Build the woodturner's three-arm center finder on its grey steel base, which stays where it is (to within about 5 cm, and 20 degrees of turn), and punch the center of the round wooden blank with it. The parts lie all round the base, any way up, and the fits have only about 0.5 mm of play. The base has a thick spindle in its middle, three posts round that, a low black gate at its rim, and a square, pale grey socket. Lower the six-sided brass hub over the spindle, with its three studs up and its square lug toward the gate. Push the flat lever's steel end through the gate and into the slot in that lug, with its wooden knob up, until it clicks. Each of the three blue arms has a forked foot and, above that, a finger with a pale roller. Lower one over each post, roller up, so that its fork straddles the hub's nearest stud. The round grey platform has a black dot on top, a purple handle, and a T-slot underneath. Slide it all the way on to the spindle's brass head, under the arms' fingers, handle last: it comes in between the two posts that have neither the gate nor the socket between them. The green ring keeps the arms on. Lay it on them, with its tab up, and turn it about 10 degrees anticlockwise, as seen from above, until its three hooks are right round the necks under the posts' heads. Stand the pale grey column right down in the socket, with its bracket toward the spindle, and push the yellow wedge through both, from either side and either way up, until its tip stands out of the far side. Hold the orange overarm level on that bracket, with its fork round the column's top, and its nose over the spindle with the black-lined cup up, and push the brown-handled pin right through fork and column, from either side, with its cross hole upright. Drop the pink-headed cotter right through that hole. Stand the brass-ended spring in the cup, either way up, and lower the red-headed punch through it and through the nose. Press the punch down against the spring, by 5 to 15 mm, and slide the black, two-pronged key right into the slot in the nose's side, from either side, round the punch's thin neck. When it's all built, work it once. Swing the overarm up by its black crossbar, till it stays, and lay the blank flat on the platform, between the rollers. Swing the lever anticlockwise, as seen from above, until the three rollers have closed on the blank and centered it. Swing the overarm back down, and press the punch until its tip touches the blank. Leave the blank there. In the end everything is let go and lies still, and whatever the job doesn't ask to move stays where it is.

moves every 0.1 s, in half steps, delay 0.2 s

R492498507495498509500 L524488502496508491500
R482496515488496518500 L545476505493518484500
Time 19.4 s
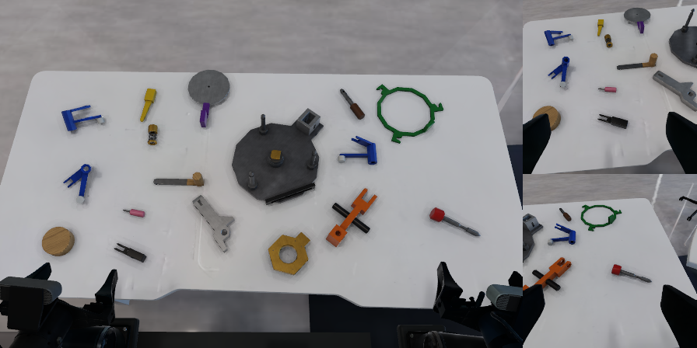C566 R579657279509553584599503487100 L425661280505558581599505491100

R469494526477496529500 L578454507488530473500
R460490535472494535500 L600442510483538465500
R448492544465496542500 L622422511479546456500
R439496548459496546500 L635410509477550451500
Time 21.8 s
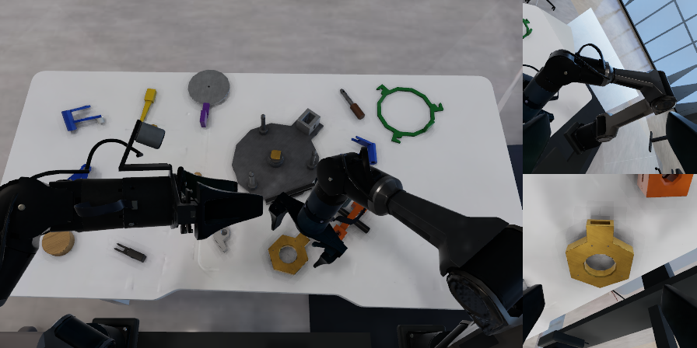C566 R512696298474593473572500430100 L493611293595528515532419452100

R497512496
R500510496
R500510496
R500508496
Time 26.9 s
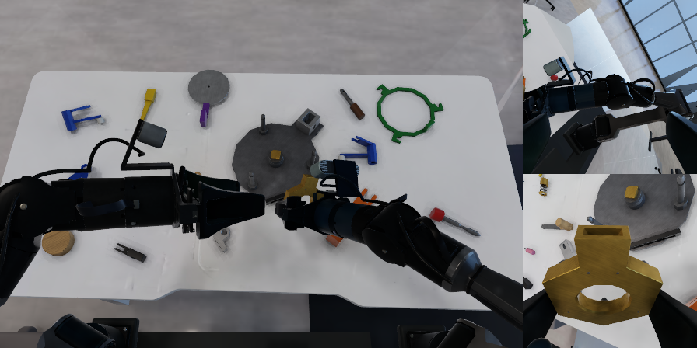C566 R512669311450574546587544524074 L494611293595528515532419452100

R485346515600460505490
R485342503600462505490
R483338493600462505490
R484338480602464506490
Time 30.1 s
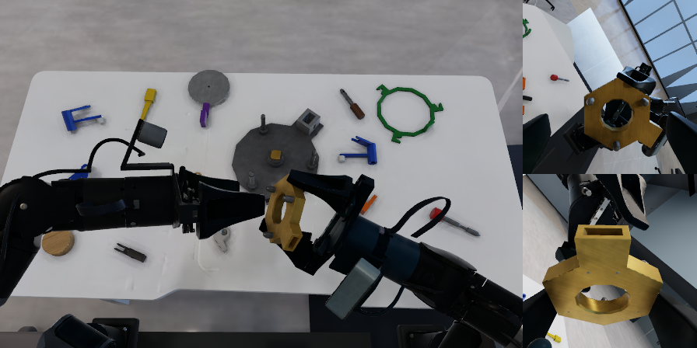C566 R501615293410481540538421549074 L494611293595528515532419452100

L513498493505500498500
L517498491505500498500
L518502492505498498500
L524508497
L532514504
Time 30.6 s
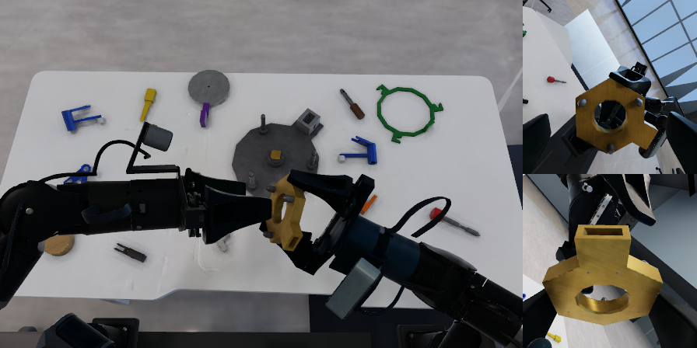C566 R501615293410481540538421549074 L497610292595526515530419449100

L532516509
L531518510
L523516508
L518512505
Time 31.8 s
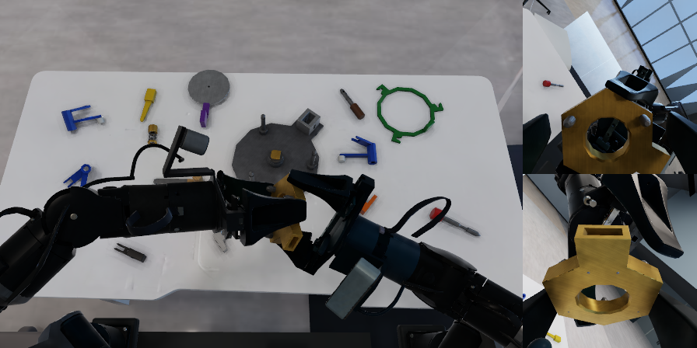C566 R501615293410481540538421549074 L505613293595526516531420449100

hold
L499502502499500502460
L500502500500500500460
L500500500500500500460
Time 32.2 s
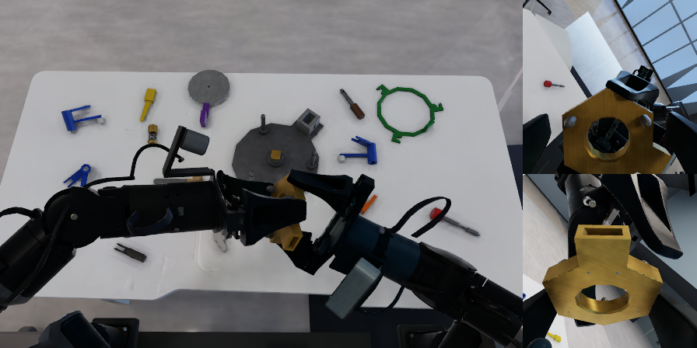C566 R501615293410481540538421549074 L505613293595526516531420449086

L499500502502500501460
L500500500500500500460
L500500500500500500460
hold
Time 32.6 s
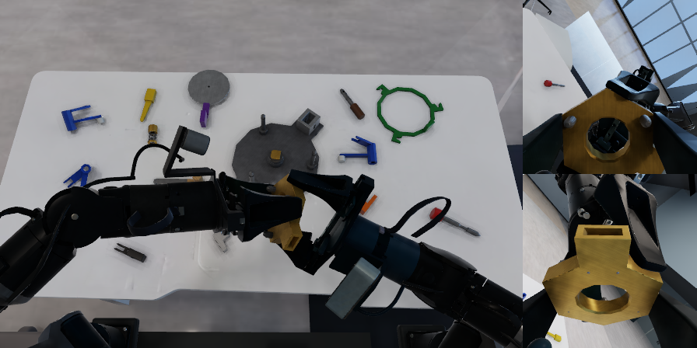C566 R501615293410481540538421549074 L505613293595527516531420449075

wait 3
R499504502500500500520
R498510503499502497520
R499508502499502497516
R497518505498502495500 L498490499
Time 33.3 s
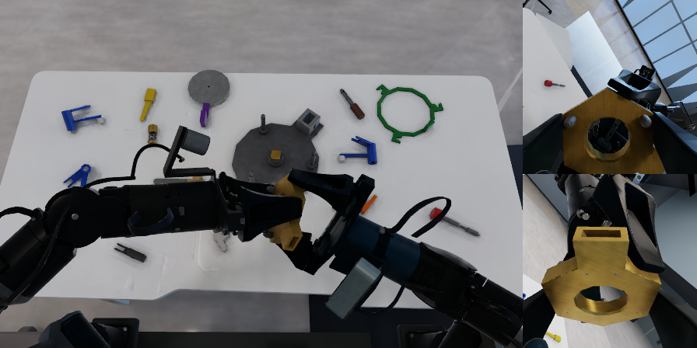C566 R501613292410479539539422548092 L505615293595528516533420449075

R506520501497502494500 L497488496
R515522497496500495500 L497488496
R534526489496502495500 L498490499
R550532484497502494500 L498492499
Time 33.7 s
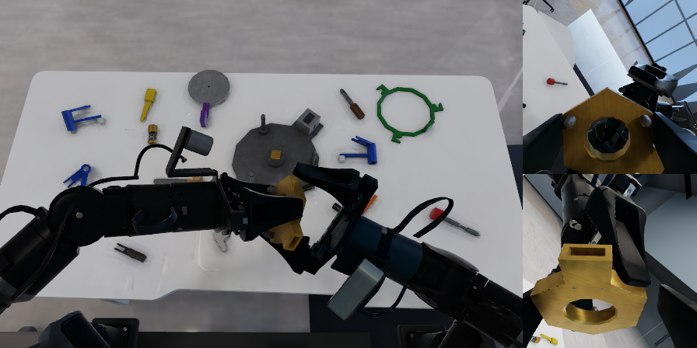C566 R502613292410479539539421548093 L505614293595528516532420450075

R552546492489502496500 L497494498
R548560504476502498500 L497496496
R523596538450504504500 L496502507504502505490
R497636567427504508500 L495504518504500509490
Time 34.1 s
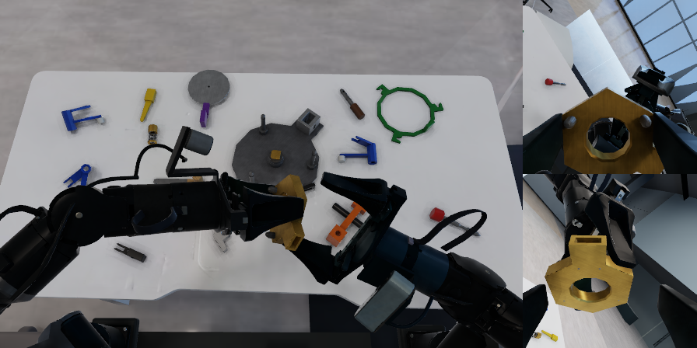C566 R511614289411477540542424549094 L506615293595528515532420449075

R491662586415512508500 L511522543506502522490
R494678597408520509500 L529542567508502532490
R508684593412528506500 L538572592506502542490
R518688583418534503500 L541592607508502548490
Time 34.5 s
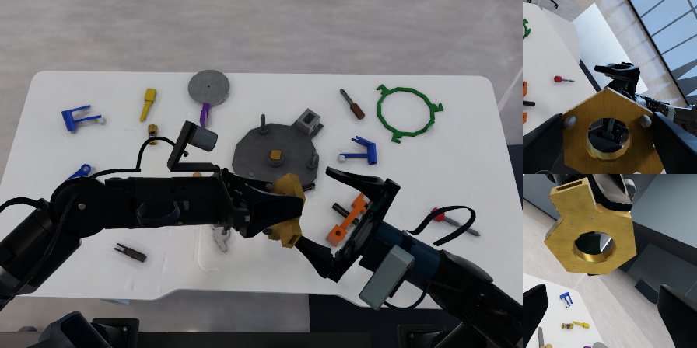C566 R511630299414485550550451572094 L507618297592538514539426445075

R531686568426536498500 L535604613509502551490
R539684554433536493500 L528608614509502551490
R542668535442534489500 L517610613509500551490
R545656523450530486500 L511612612509500551490
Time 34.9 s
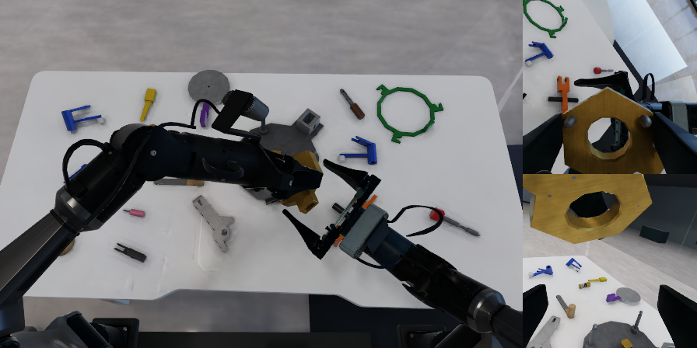C566 R515655313427505568567486573094 L513636314577562513556443440075

R544638511459526484500 L503614609509498551490
R543624501464522482500 L495616607509498551490
R540610495469518483500 L487618602508498548490
R538602489471516482500 L481620599508498548490
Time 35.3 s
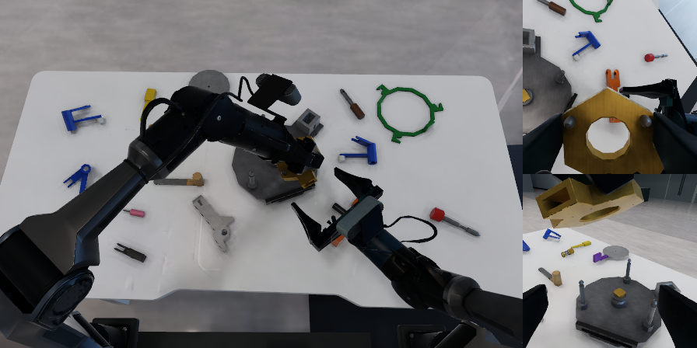C566 R521671319439520577578500562094 L514657332555582514569465437075

R527582485477508483500 L476614592510496544490
R519562483484502484500 L471608585509496542490
R511550481487498486500 L471594573509496537490
R507548479488496484500 L471582564509498533490
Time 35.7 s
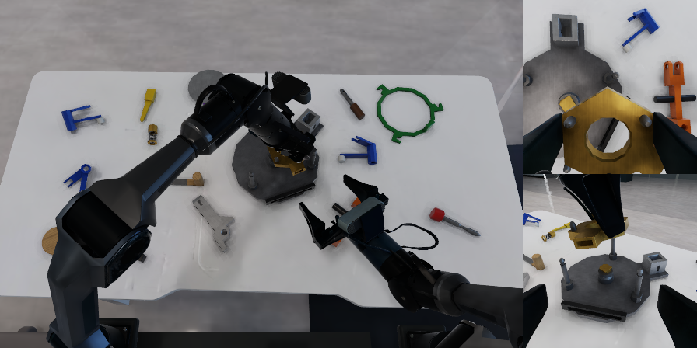C566 R525678320446527580583503555094 L511679346532593517575486435075

R507548479488496484500 L478568543506498522490
R509548480488496484500 L485560526505498512490
R505540482491496488500 L491546516504496505490
R502528488492498493500 L496536511506496501490
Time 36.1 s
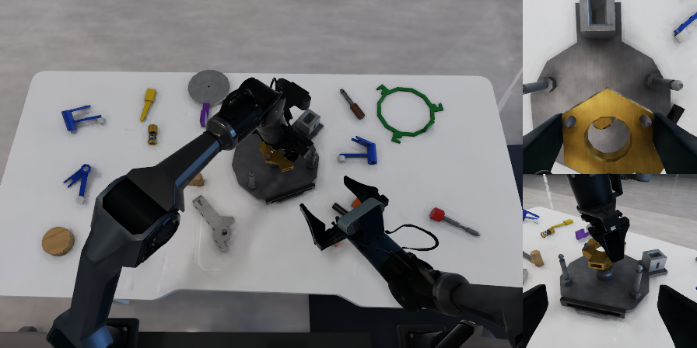C566 R526680319446530579583501556094 L507693353518597517576498435075

R501516494496498495500 L497520510504498500490
R499506497 L497508510
L498500508
L498496508
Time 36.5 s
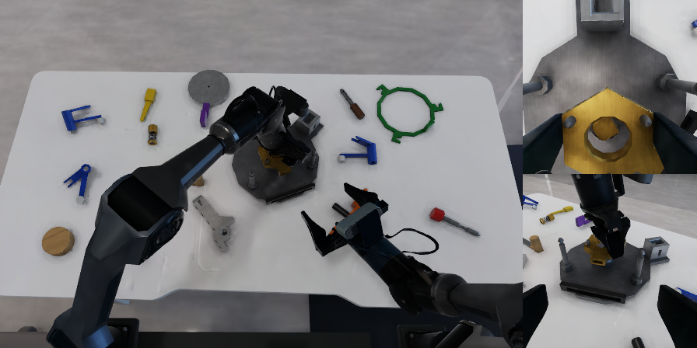C566 R526684318447534577583500556094 L507698353517597518576498435075

L498496508
L499498506
L498498503
hold
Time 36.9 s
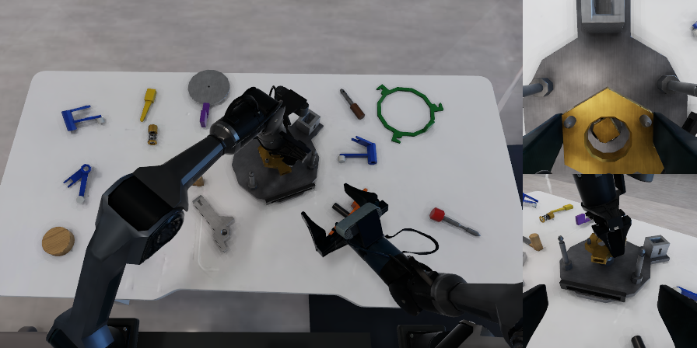C566 R526684317447535577583500557094 L507698354517597519576499435075

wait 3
L500498500
L497500501
L497506501
L497510501500498500490
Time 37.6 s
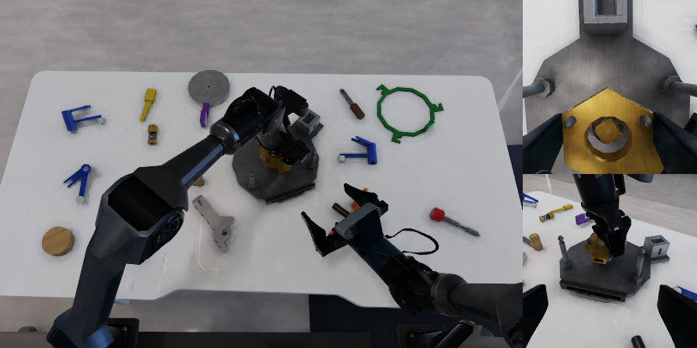C566 R526684317447535577583500557094 L506698354517597519576499436075

L500512500
L500514500
L500518500
L500516500
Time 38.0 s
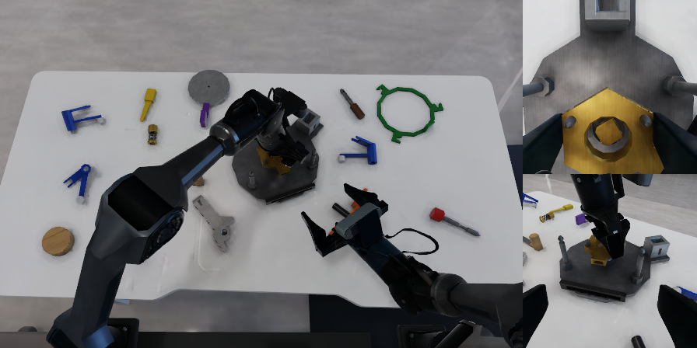C566 R526684317447535577583500557094 L506700354517597520577499436075

L500516500
L500520500
L500520500
L500522500
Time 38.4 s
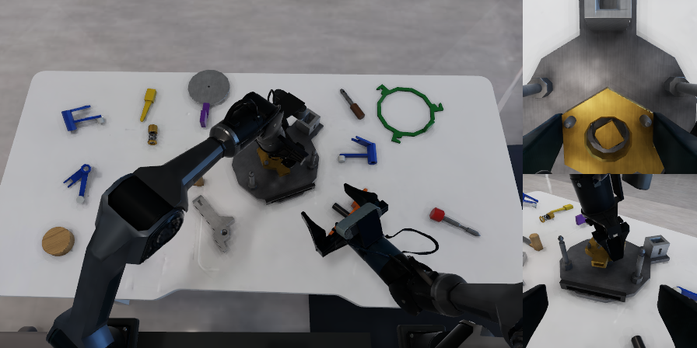C566 R526684317447535577582500557094 L506701354518596520577499436075

L500520500
L500520500
L500520500
L498522499
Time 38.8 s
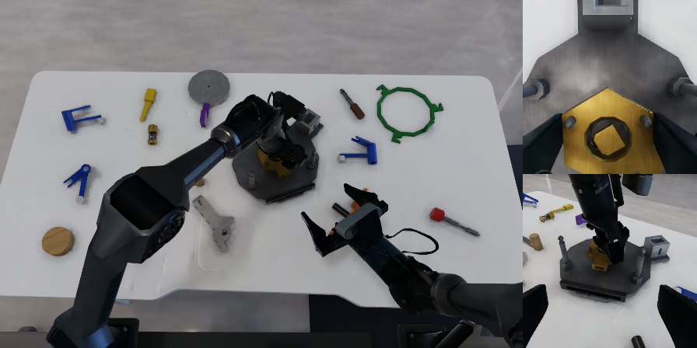C566 R526684317447535577582500557094 L506703354517596520577499436075

L498526499
L498524499
L500520500
L502520501
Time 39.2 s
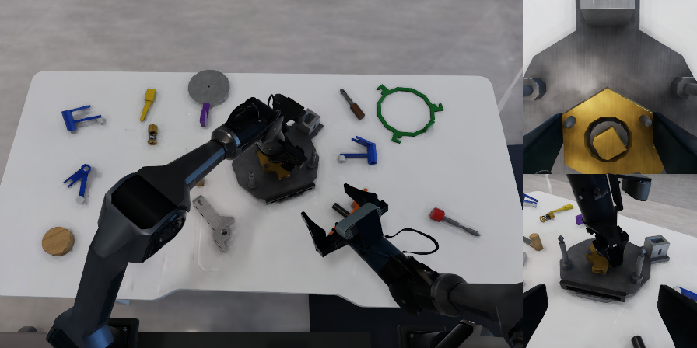C566 R526684317447535577582500557094 L506705354517596520577499436075

L501522503
L501524503
L499518502
L499510502
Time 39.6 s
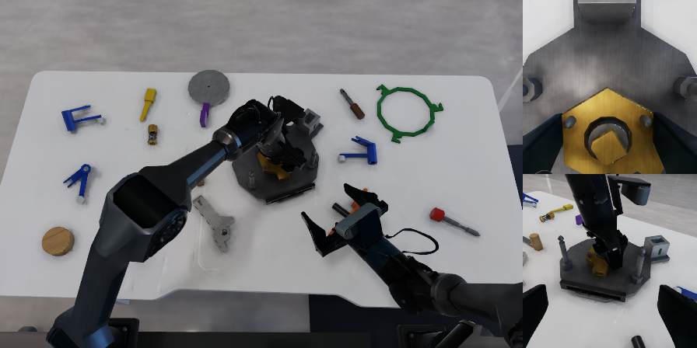C566 R526684317447535577582500557094 L506707354517597520577499436075

L499508502
L500506500
L499506502
L500508500
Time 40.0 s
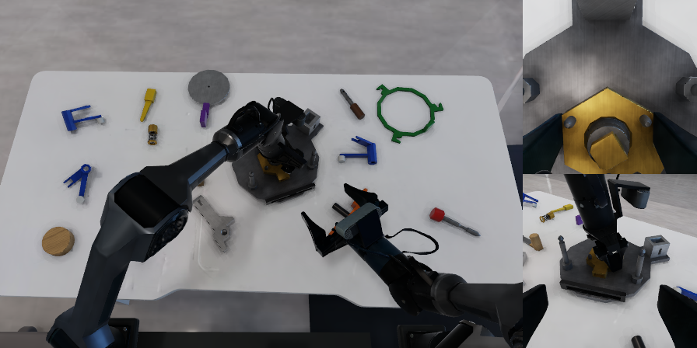C566 R526684317447535577582500557094 L506708354517597520577499436075

L500506500
L500506500
L499504502
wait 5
R491498500496498500506 L500504500500500500516
R480494498491494500506 L498504499499500502516
R468484496488490498500 L498504499499500502513
R460474494483488497500 L495506493
R457462487481486494500 L493498487
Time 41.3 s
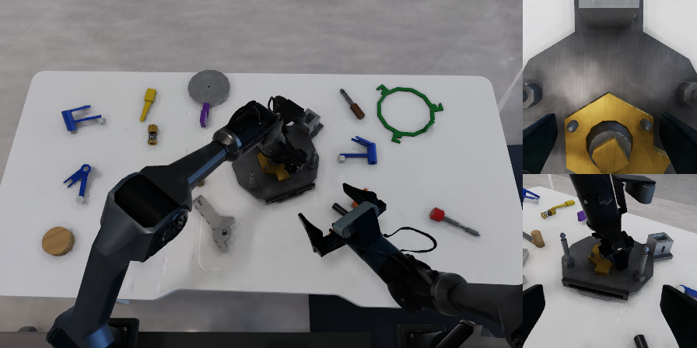C566 R524684317445538574581501559099 L507707355518596522577500436089

R456454480477486492500 L490484485
R468444471477486487500 L487456482
R478438465478488486500 L485430478
R497432457479490484500 L466402479501490498500
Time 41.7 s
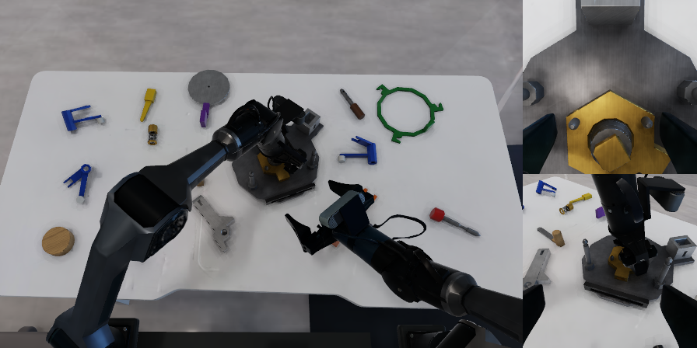C566 R517677315442549565576505565099 L506705354517596520577500436089

R508426452480492482500 L451386482505480496500
R528422445481496480500 L418382482509464491500
R544420442482500479500 L394388480511450488500
R561422440484504480500 L373432466506442490500
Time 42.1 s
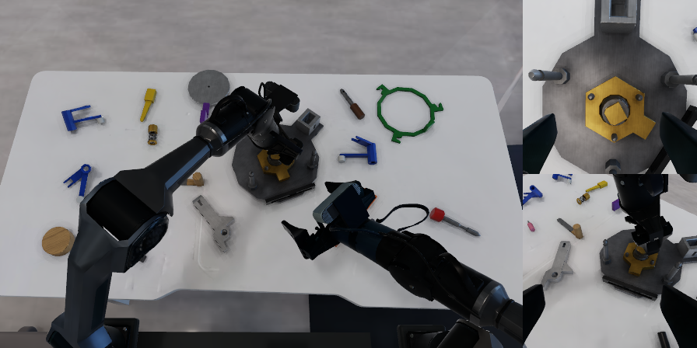C566 R517665308443561555572504569099 L500687353519595526582500443089

R569426438485506482500 L364470456502438492500
R574434441488506484500 L373524445493444501500
R574442445490508485500 L384556440486450504500
R568452451491508488500 L405568440484460507500
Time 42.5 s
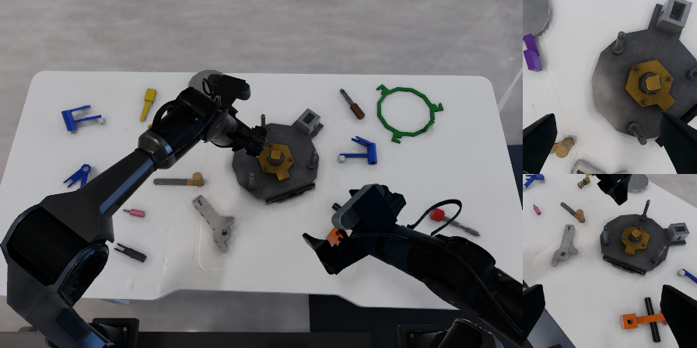C566 R527652298452571551574502568099 L478678347512593534596497473089

R563460457491508491500 L419566444484466507500
R552470465494506494500 L439558457490474506500
R542474470496506495500 L453556469494480503500
R526482482 L474548485496488503500
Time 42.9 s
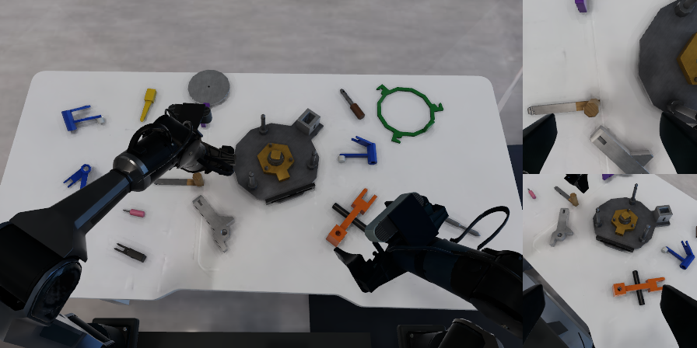C566 R537646291458576549576500565099 L464688338502596528600500493089

R515488490 L487542495
R507492495 L494528499
R504494497 L494522494
R504492497 L495516493
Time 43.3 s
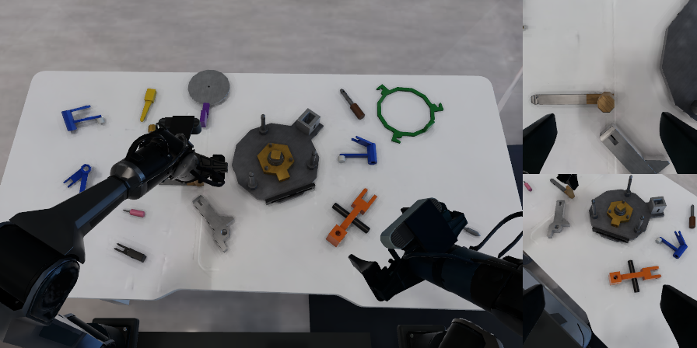C566 R539644289460578549577499564099 L461694337500596529600500498089

R504492497 L494514490
R503494499 L494514490
L494514490
L495510493
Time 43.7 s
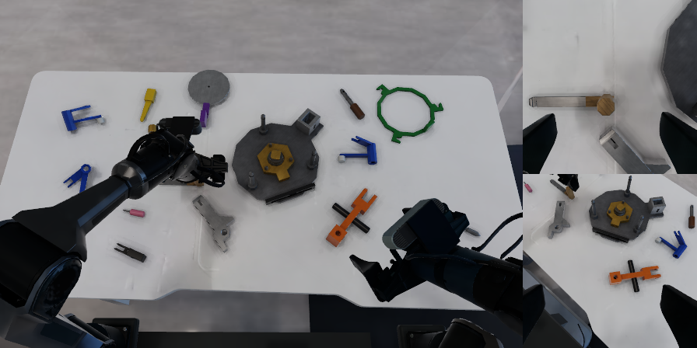C566 R540643289460577549577499564099 L461694337500596528600500498089

L498506495
L499502497
hold
hold
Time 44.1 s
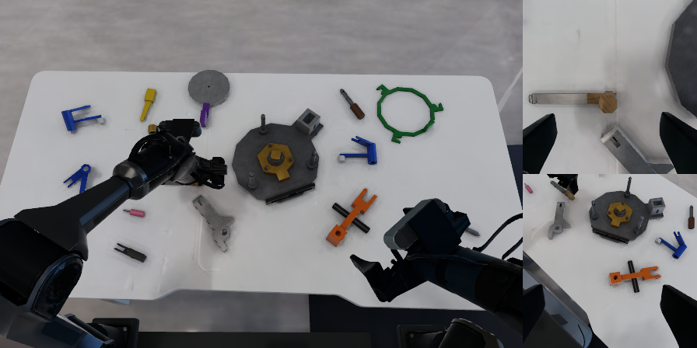C566 R540643289460577550577499564099 L460695337499596527600501499089

L500508500500502500460
L499516502500502500460
L500522504500502500471
L501522507500502500490
L500530512
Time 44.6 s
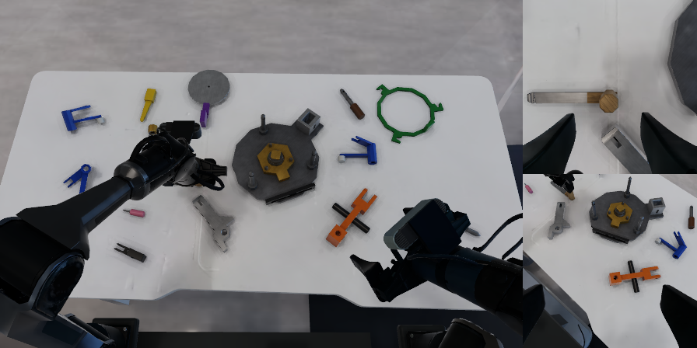C566 R540643289460577550577499564099 L460698336499596526600501498049

L500538516
L500540516
L502536517
L501528514
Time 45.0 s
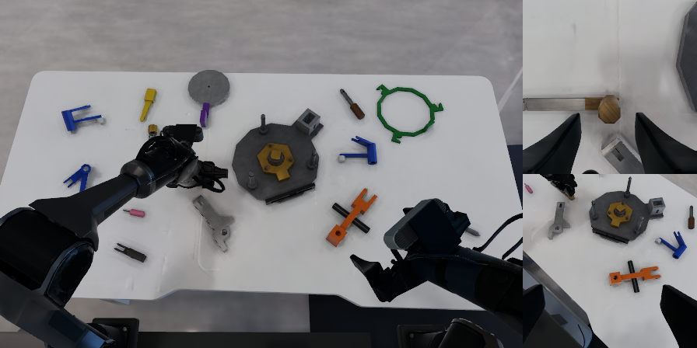C566 R540643289460577550577499564099 L460704338499597526600502498047

L502522513
L501514510
L502508508
L502504505
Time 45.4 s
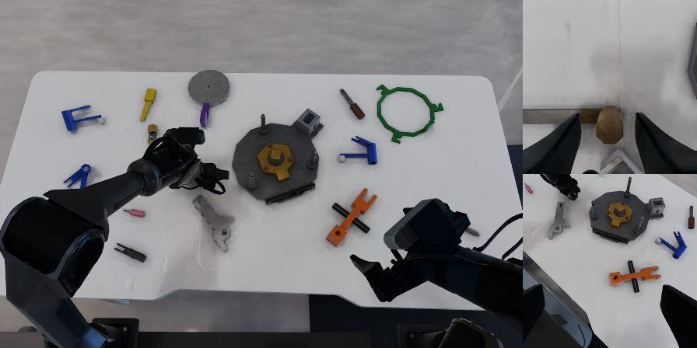C566 R540643289460577550577499564099 L460708339499597526600502498047

L500500504
L501500503
hold
L503498504
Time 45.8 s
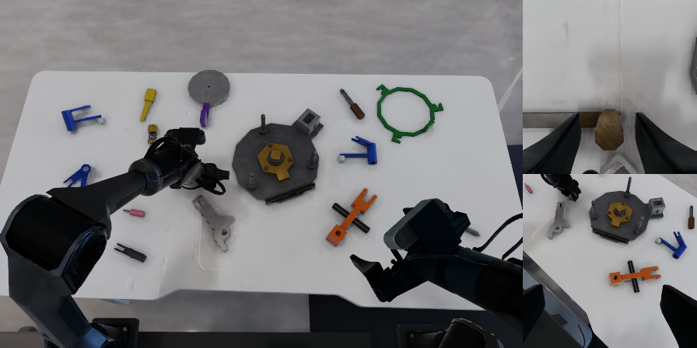C566 R540643289460577550577499564099 L460709339499597526600502498047

L501498503
hold
hold
L501498503500500500460
L500498500500500500460
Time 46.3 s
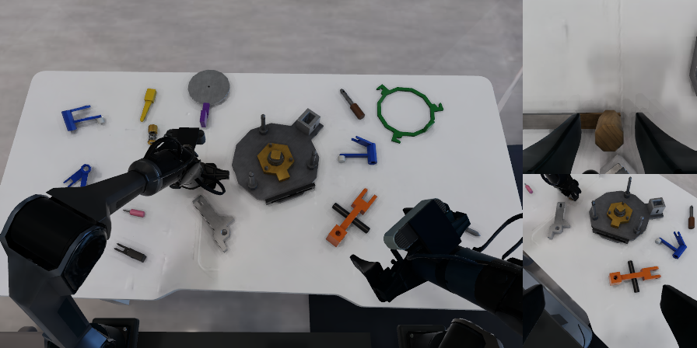C566 R540643289460577549577499564099 L460709340499596526600501498047

L500498500500500500469
L502500501500500500481
L500500500500500500481
L500500500500500500481
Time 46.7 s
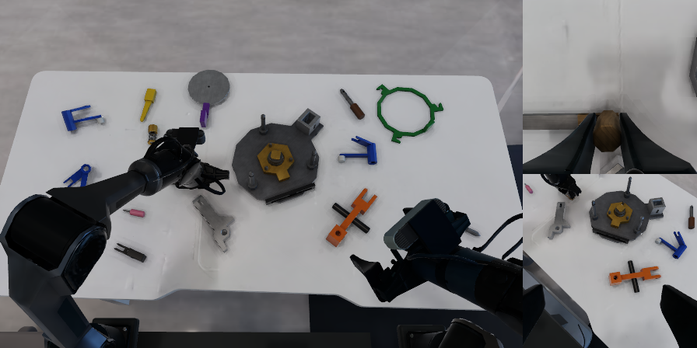C566 R540643289460577549577499564099 L460709340499596526600501498020

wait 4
L502476501
L502454501
L511418497504504497490
L523390492510510494490
L555378476517526491490
L584378460521542487490
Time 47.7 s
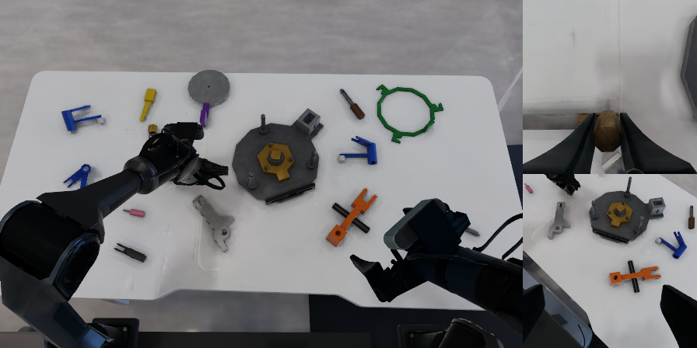C566 R540643289460577549577499564099 L460700340499596528600501497020

L619404443517558489490
L638428433514568492490
L648454422509574496490
L648468415506574497490
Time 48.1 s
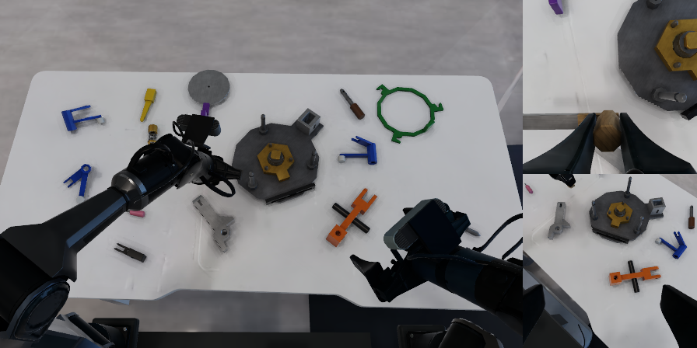C566 R540643289460577549577499564099 L477684332514593535595497469020

L644480406504574500490
L639492401503572502490
L633512393502570505490
L627524390499568506490
